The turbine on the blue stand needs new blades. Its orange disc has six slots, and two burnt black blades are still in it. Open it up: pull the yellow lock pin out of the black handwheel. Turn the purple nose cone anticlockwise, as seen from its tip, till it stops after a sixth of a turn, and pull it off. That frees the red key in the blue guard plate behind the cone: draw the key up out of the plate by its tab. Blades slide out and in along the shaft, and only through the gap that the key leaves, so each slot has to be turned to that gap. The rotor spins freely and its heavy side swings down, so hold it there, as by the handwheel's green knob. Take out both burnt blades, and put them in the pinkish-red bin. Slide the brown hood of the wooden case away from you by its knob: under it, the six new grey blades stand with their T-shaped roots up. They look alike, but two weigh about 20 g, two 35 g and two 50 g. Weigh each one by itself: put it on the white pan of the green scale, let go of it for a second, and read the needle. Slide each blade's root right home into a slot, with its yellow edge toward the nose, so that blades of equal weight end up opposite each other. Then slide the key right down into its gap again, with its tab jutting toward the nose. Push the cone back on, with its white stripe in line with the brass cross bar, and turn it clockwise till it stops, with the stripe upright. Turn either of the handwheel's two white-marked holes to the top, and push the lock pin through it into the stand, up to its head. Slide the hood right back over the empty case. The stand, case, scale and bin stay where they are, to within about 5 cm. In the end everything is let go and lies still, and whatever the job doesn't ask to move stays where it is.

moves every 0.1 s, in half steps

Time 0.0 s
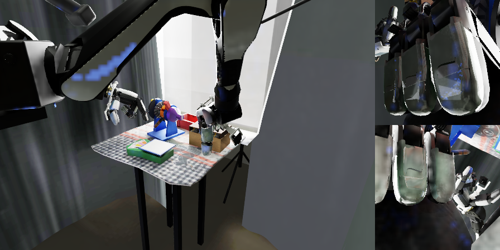C522 R517586418438578511503516401096 L445580453549543424581510558099

R500486507495500496478 L504474509508496497477
R499476516490500492478 L506450520514492493477
R499468523490502490464 L509432523515490490466
R499468523490504490473 L505432525515490490475
R502472523490508490464 L509438530515492490467
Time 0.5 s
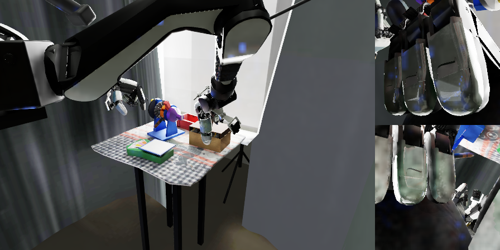C522 R517581422443582506502509400059 L447570458555548432578499563062

R504474527492510488474 L511446534514492488476
R502478542485516481486 L516454552515490494480
R499480559478520476500 L520458564513488498490
R501480579478526462500 L533466594513488505500
R492484583479532459500 L544480616512488511500
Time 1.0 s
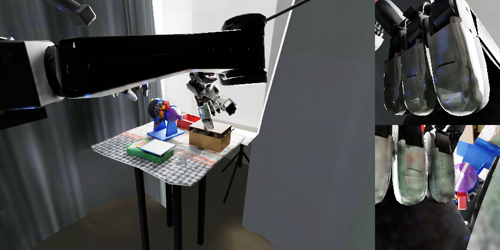C522 R522575432460592504484497401034 L451559472561556444573488568033

R487500580481540452500 L549506620506492520500
R484514575482548446500 L550528614504494527500
R479528558486540456500 L543546580501498529500
R475540544493534466500 L536554548500500524500
R478548525496516483500 L530550511497500514500
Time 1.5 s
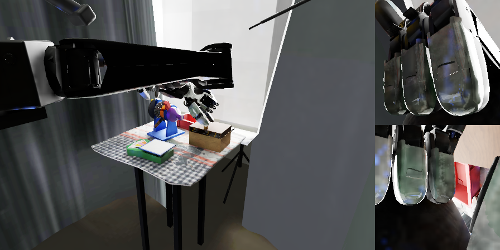C522 R521579447498600501447500415034 L461566495551570450571499570033

R485552510495504493500 L525544490
R494532502498500497468 L514526488500502500469
R498514501499500498468 L504510495502502499469
R499506498498500501483 L500502500500500500483
R499504498498500501489 L498500501500498500488
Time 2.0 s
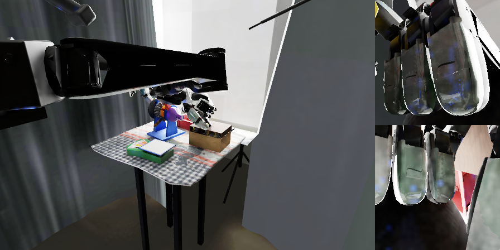C522 R520583448501600501446501416015 L464570494549570449572501569016

R499504498498500501489 L498500501500498500488
R499504498498500501489 L498502501502500499488
R499504498
R499504498
R499504498
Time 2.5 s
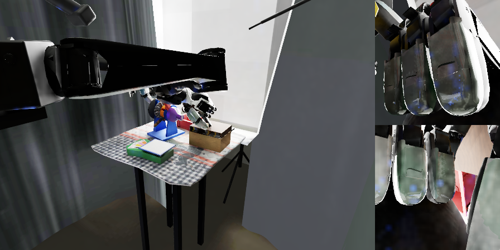C522 R521583448501600501446501416015 L464570494549570449572500570016

hold
R499504498
R499502498
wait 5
R514502524 L489498512
R531500552 L477498526
R542500568 L467500533
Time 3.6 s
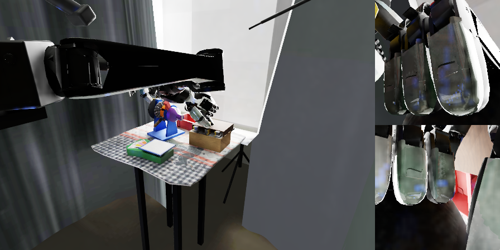C522 R524583453500600500446500416015 L462570496549571449573499568016

R545500571 L463500538497494502490
R546500573 L466502528
R546500573 L468504520
R545500571 L439520511507494503490
R543500570 L407534506513488505490
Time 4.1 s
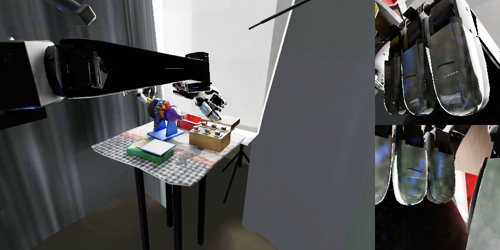C522 R535583470500600500447500415015 L451572502551573453570497571016

R525500543502500499521 L390530464517492507490
R510500518502500499521 L396518424516498506490
R500500507502500499515 L439546401511506512490
R501500504502498499510 L477578399505508518490
R501498504502498499508 L512598409498506518490
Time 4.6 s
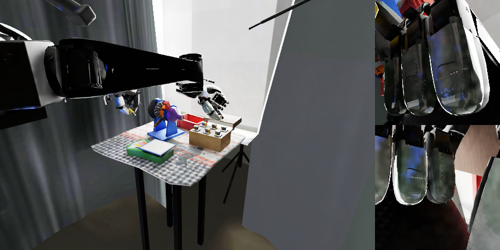C522 R537583473500600500446500416023 L435585488542583464570495571016

R501498504502498499507 L530604421494504516490
R501472502502498499506 L527586447497504509490
R500442500502500499506 L519566465495502503490
R474450491509508528507 L509554484
R447464483518518554507 L502548499
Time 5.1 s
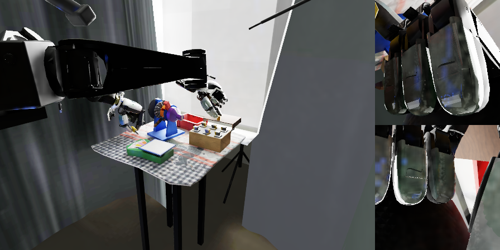C522 R532579472484599503443493418026 L439602479537585462571500570016

R434480475517524566508 L500530500498500501521
R435486470512528567507 L499514498498500501521
R438490467509532566507 L501504497500502500514
R442492465504532565507 L501502497500502500510
R442494465498534564508 L501504497498500501507
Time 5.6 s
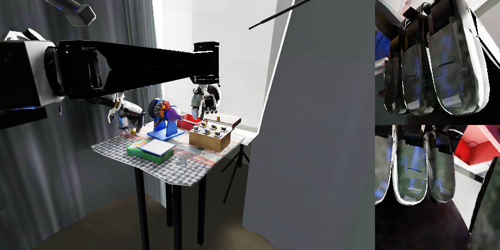C522 R511580464431569521438458433030 L439604479537585462572500570025

R441496468496536564507 L501504497498500501506
R442498469492534562507 L501502497498500501505
R447502469488532557506 L501502497498500501505
R478502479492518530506
R506502491498504504505
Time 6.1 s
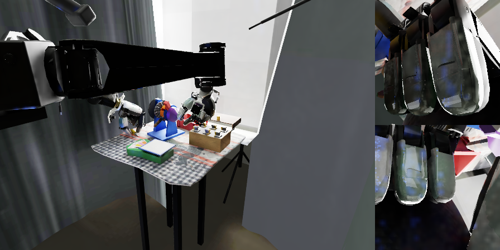C522 R496580458413533537451427451034 L439604479537585462571500570026

R513498501501500494505
R508496502501500494505
R508496502
R507496503
R504496502
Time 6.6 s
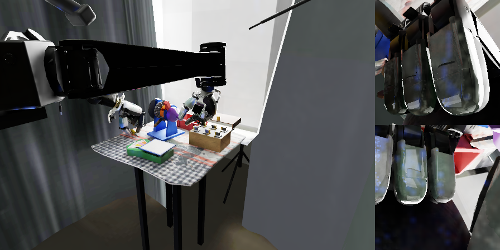C522 R498580458414535537450429451034 L439604479537585462571500570027

hold
hold
hold
hold
L495472503
L488444508
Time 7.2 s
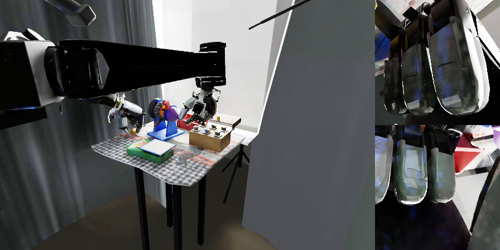C522 R498580458414536537449429451034 L438603478535585460572503569027

L496408522498498490500
L503384537495494479500
L511370541492494471500
L516362537489494466500
L533376555487498467500
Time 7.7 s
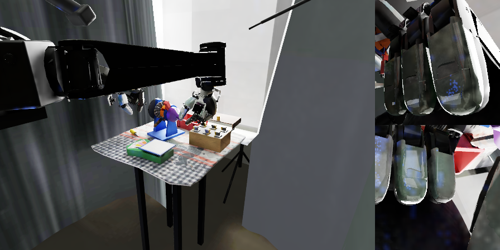C522 R498580458414536537449429451034 L443576482550572452572496569027

L548392573481500469500
R491500511 L570438598479498480500
R482498520502498499500 L588478607479498490500
R477498526 L584538593474500511500
R472498527 L575578572468500527500
